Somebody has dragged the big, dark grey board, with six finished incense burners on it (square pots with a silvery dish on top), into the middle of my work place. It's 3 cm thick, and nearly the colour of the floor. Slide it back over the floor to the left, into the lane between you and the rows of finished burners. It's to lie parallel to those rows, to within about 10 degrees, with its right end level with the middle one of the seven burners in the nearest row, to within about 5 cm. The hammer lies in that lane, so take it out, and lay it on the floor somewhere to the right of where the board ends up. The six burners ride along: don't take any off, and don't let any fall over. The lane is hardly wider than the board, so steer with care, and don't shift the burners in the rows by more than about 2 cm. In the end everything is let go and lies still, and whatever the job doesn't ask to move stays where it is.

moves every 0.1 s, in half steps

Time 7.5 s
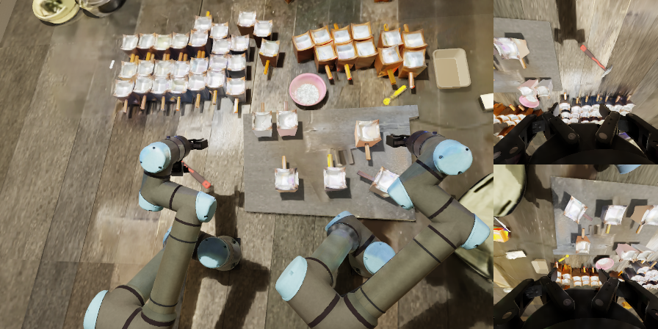C572 R595750344501586551400501501087 L415753348501588548400500502087

L497512507498496499500
L488546530493486497500
L468596558483472495500
L445650577473458491500
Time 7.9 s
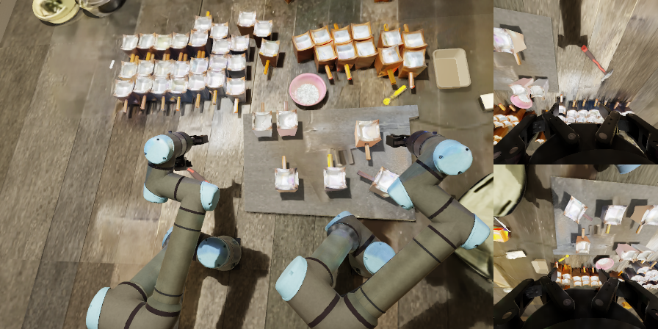C572 R595750344501586551400501501087 L412764355498591542400502491087

L419694577468446489500
L395728561465436486500
L379748532466432484500
L373754500466432484500
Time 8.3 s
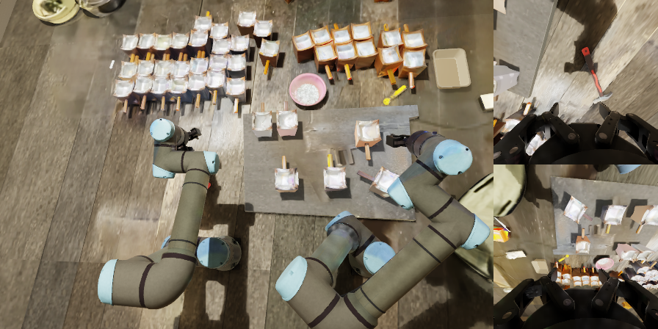C572 R595750344501586551400501501087 L392805365494598519412504452087

L379740468467438484500
L396708449471444486500
L423662445479456489500
L454602459488472493500
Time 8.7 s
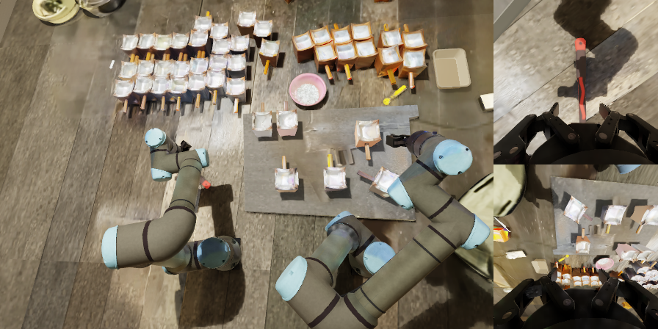C572 R595750344501586551400501501087 L375841356499600502433500426087

L480546479495488496500
L496510494
hold
hold
hold
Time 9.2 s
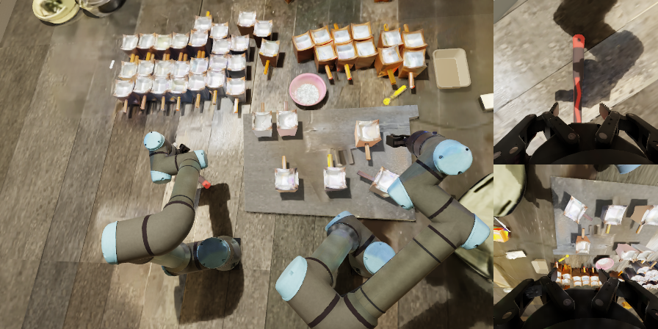C572 R595750344501586551400501501087 L373844355500600500435500424087

L499512502500500500473
L499524502500500500473
L497534501498500499474
L497534501498500499491
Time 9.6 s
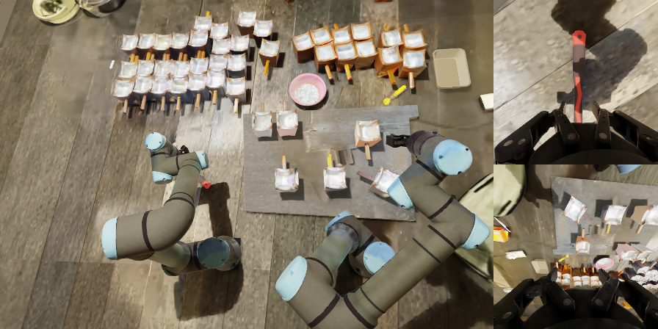C572 R595750344501586551400501501087 L373848355500600500436500424060

L497532501
L499520502
L498518499500502500491
L497520501500502500491
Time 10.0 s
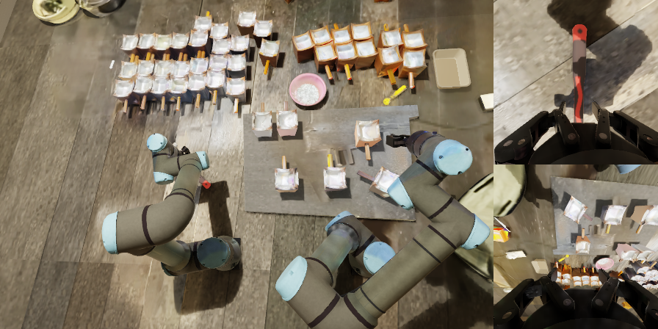C572 R595750344501586551400501501087 L373852355500600500435500424056

L497520501500502500491
L500510500500500500460
L500502500500500500460
L500500500500500500460
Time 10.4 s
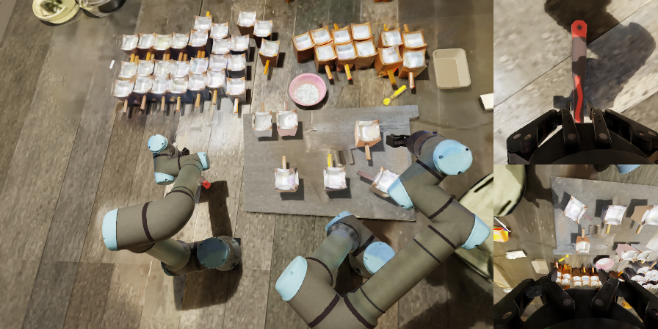C572 R595750344501586551400501501087 L373854355500600500435500424031

L499500502500500500463
L500500500500500500475
L500500500500500500475
L500500500500500500475
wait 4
L500488500
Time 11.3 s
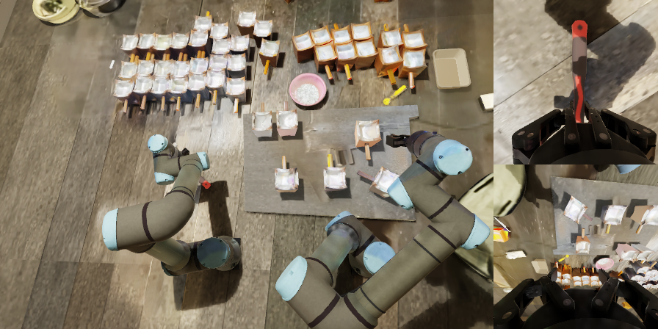C572 R595750344501586551400501501087 L373854355500600500435500424025

L500476500
L499464502
L499464502
L499464502
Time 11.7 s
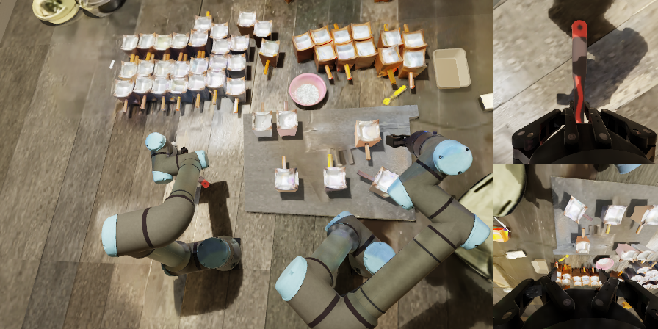C572 R595750344501586551400501501087 L373849355501600499435500424025

L499468502
L499478502
L499490502
hold
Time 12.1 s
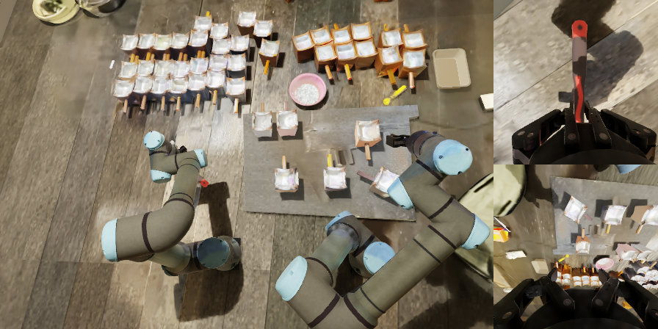C572 R595750344501586551400501501087 L373846355501600500435500424025

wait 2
R504502502
R510508506498506504500
R524520516494514508500
R538532524492522514500
R548542531491526516500
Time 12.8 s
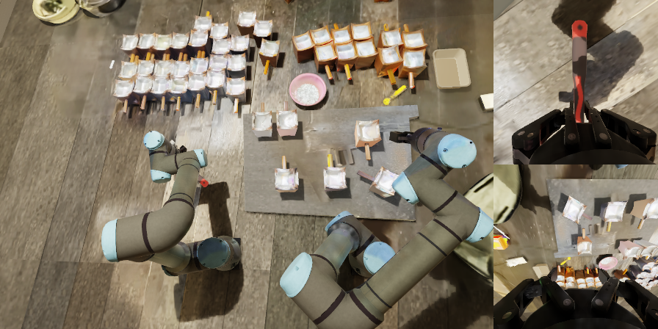C572 R600754347500588548401495510087 L373845355500600500435500424025

R557550536491532518500
R566564540487540521500
R571578544484544524500
R572588545484548524500
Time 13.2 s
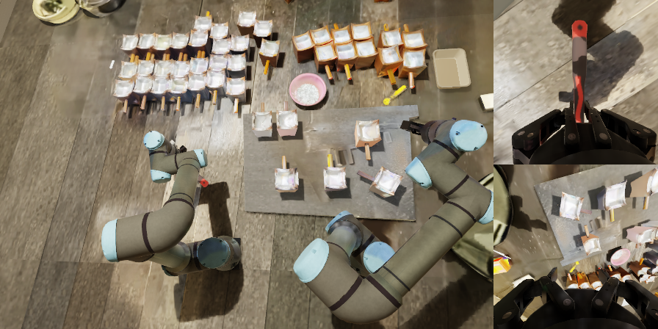C572 R612766354500592540408484536087 L373845355500600500435500424025

R572598545482550523500
R572606545480554522500
R571618542480556522500
R570622540481558520500
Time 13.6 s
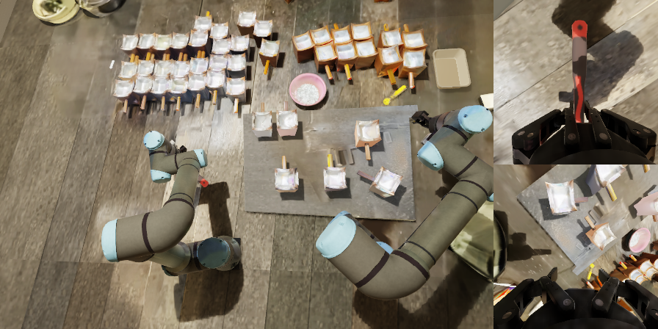C572 R625786362498596529429479567087 L373845355500600500435500424025

R564628535480558518500
R560634529478558517500
R551634523479556515500
R546632519479554513500
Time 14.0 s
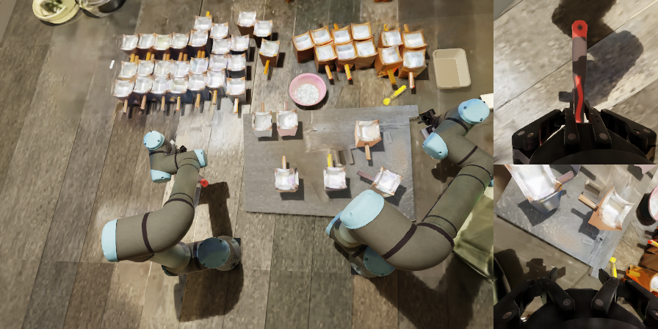C572 R636810367496599517460483590087 L373845355500600500435500424025

R540628514481552509500
R533622509482548508500
R528612505482544506500
R519604501483538504500
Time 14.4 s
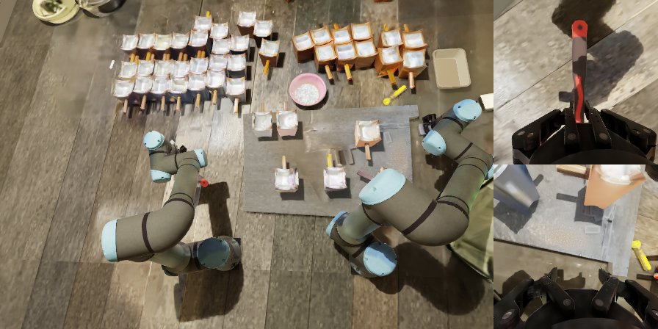C572 R642832369495600506489493599087 L373845355500600500435500424025

R515588500486534503500
R511570500490528503500
R508554497493520501500
R505534498496512500500
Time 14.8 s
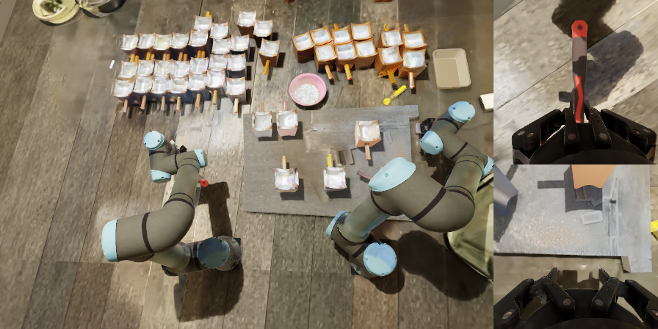C572 R644844369495600501506499600087 L373845355500600500435500424025

R503516499
R500504500
hold
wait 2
R497512501 L500490500
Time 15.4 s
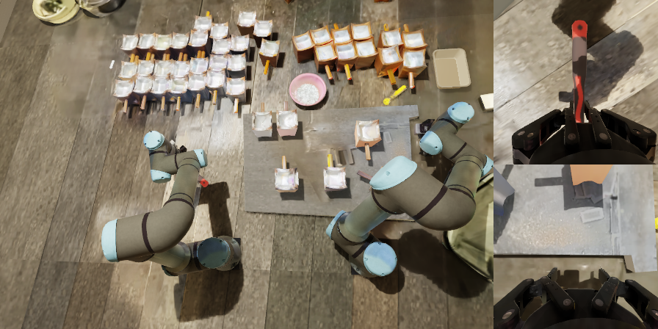C572 R644845368494600500507500600087 L373845355500600500435500424025

R497524503 L500482500
R495534502 L500474500
R495534502 L500474500
R495534502 L500474500
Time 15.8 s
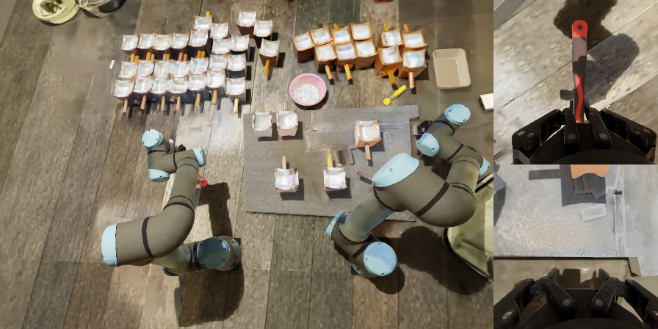C572 R643851369495600500507500600087 L373841355500600500435500424025

R495534502 L500474500
R488530502 L500474500
R481528503 L500472500
R480524502 L500476500
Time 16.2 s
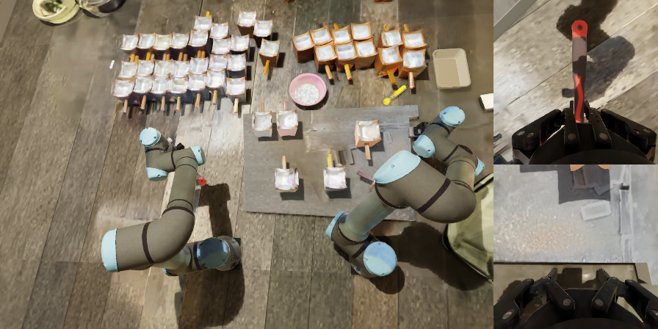C572 R641856369495600500507500600087 L373836355500600500435500424025

R482516501 L500476500
R487508501 L499476502
R484502502 L499474502
R482500501 L502474501
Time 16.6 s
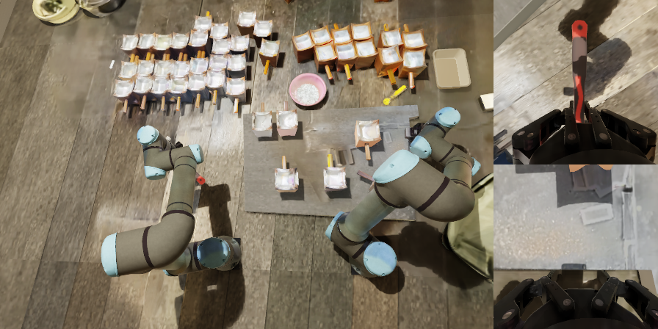C572 R639857370494600500507500600087 L373832355500600500435500424025

R478500500 L502474501
R481498499 L502474501
R475500498 L503474503
R474500496 L504474502
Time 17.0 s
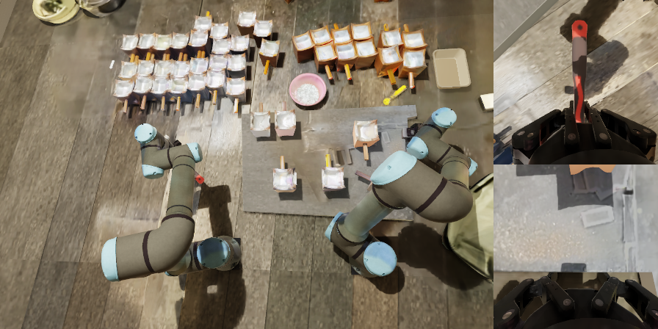C572 R636857369495600500507500600087 L373827355500600500435500424025

R469500496 L506474502
R469500496 L506476502
R467500495500498500500 L507476503
R466500494 L505478504500502500490
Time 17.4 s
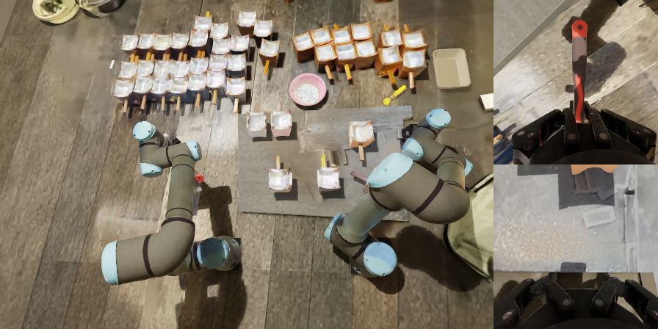C572 R631857369495600500507500600087 L374822356500600500435500424025

R464500494 L506478502500504500490
R463500496 L505478504500506500490
R462500493 L507478503
R462498493 L507478505500504500490
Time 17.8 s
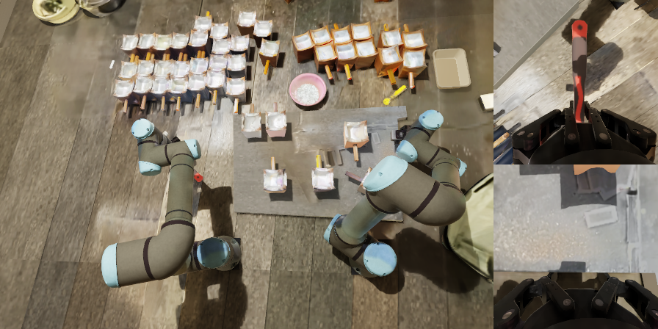C572 R625857367495600500507500600087 L375818356500600500433500426025

R464498494 L507478503500504500490
R465498496 L506478502502506501490
R466500494500498500500 L507480503502506501490
R464500494 L507482503500508500490
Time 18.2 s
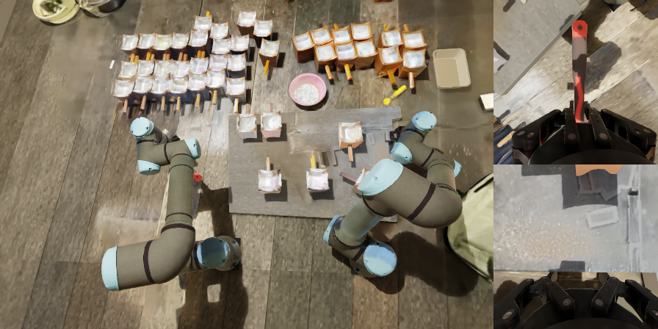C572 R619857366495600500506500600087 L375814356500600500431500428025

R464500494 L507484505500510500490
R464500494 L505484504500510500490
R462500493 L507482503500510500490
R464500494 L507482503500508500490
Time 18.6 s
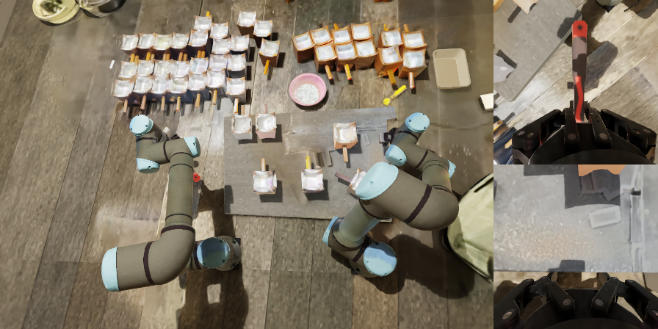C572 R613857365495600500506500600087 L376811357500600500426500432025

R462500493 L507482503500510500490
R466500494 L507484505500508500490
R464500494 L509484504500510500490
R466500494499498502500 L509484504500508500490
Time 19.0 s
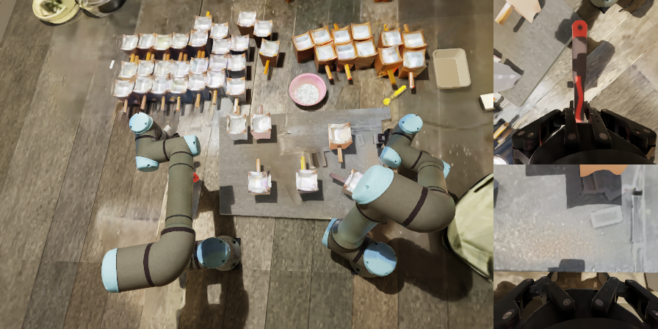C572 R607857364495600500506500600087 L377808357500600500423500436025

R462500493 L509482504500510500490
R464500494 L508482506500508500490
R462500493 L508482506500510500490
R464498494 L509484504500508500490
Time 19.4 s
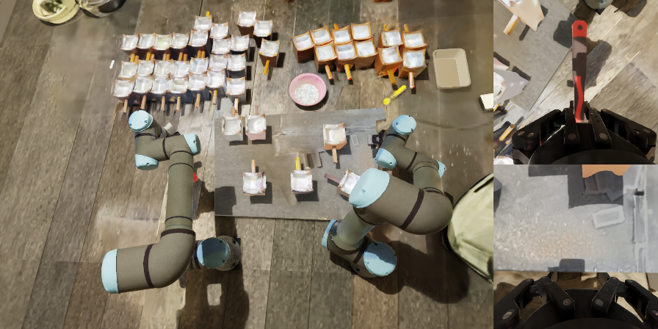C572 R601857363495600500505501600087 L379805358500600500420500441025

R462498493 L509484504500510500490
R464500494 L509484504500508500490
R464500494 L508484506500510500490
R464500494 L508484506500510500490
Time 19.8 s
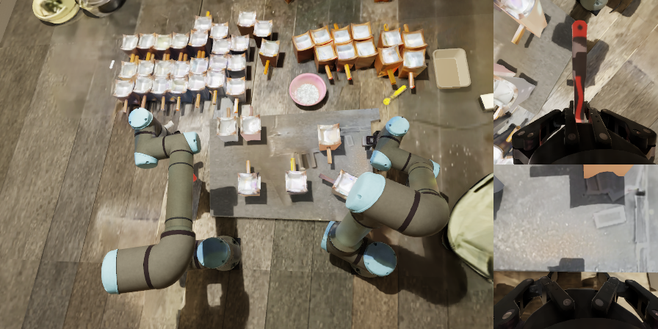C572 R595857362495600500505501600087 L380802359500600500416500445025

R464500494 L509484504500510500490
R464500494 L509482504500508500490
R464500494 L509482504500508500490
R464500494 L510482506500510500490
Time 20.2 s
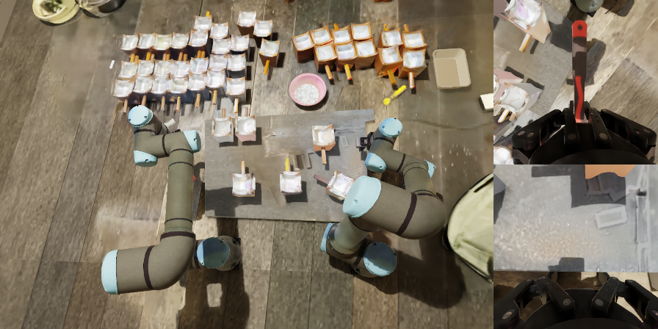C572 R589857361495600500505501600087 L381799359500600500413500450025

R464500494 L510484506500510500490
R464498494502498501500 L508484506500510500490
R464498494 L509484504500508500490
R466498494 L509484504500508500490
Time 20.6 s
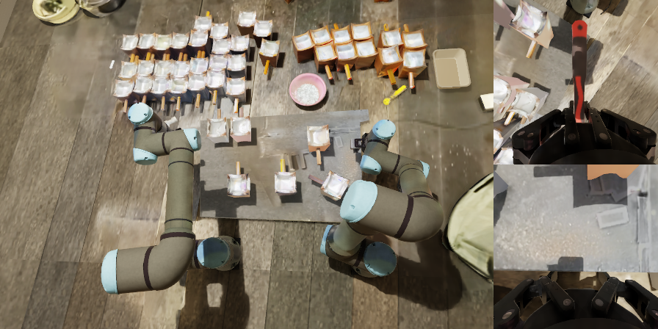C572 R584856360495600500504500600087 L383796360500600500411500455025

R464500494 L511484505500508500490
R464500494 L509484504500510500490
R464500494 L509482504500510500490
R464498494 L509484504500510500490
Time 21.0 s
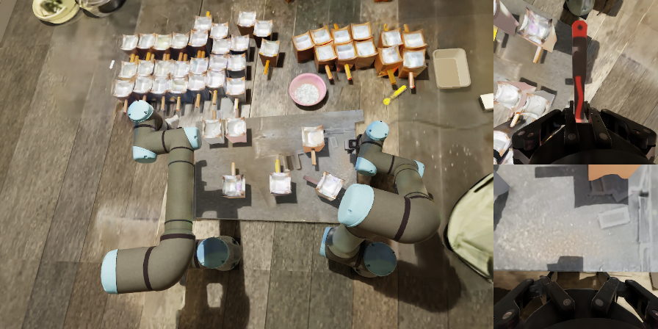C572 R578856359495600500504500600087 L384793361500600500408500460025

R464498494 L510484506500510500490
R464498494 L510484506500508500490
R464500494 L508482506500508500490
R464500494 L509484504500508500490
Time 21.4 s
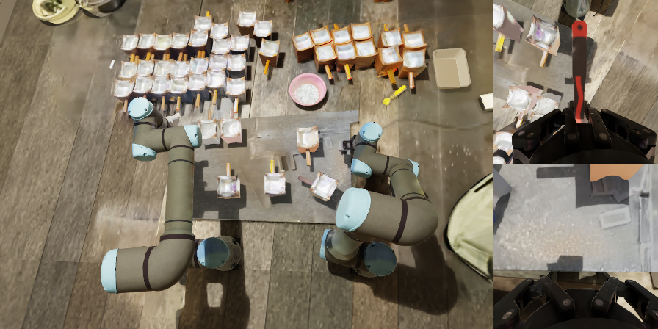C572 R572856358495600500504500600087 L386790361500600500406500465025

R464498494 L509484504500510500490
R464498494 L511484505500510500490
R464498494 L511484505500510500490
R464500494 L511484505500510500490
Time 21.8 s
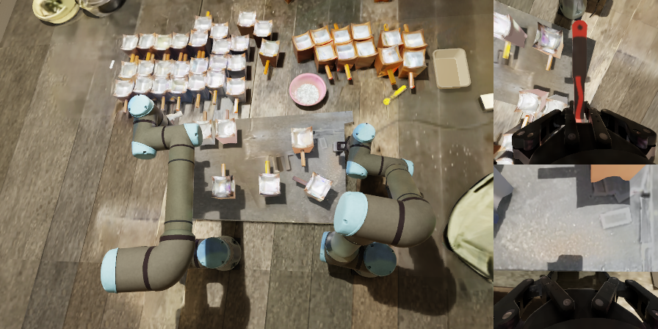C572 R566856357495600500504500600087 L387787362500600500404500470025

R466498494 L509482504500510500490
R466498494 L508484506500508500490
R466498494 L508484506500508500490
R464498494 L509484504500508500490
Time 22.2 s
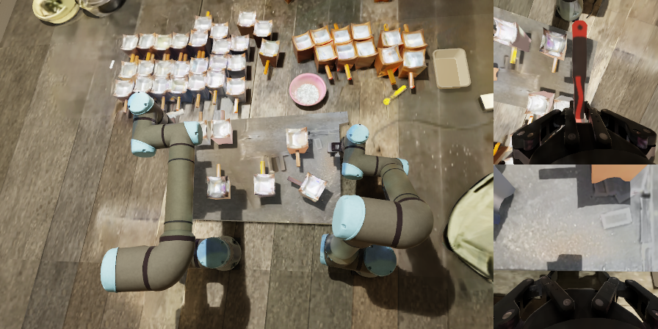C572 R560856357495600500504500600087 L389784363500600500403500475025

R463498496 L509484504500510500490
R463498496 L511484505500510500490
R463498496 L510484506500510500490
R465498496 L511484505500508500490
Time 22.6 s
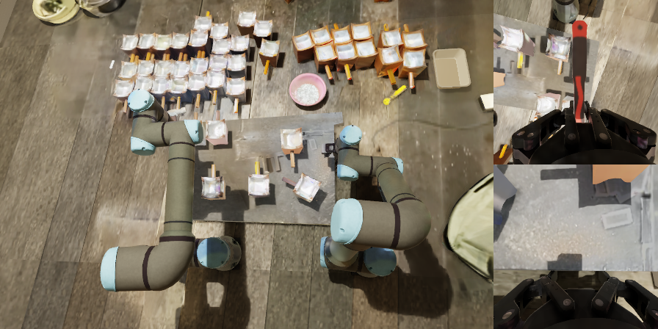C572 R554855356495600500504500600087 L390781363500600500402500481025

R465498496 L509484504500508500490
R465498496 L509486504500508500490
R464500494 L508484506500510500490
R465500496 L508484506500510500490
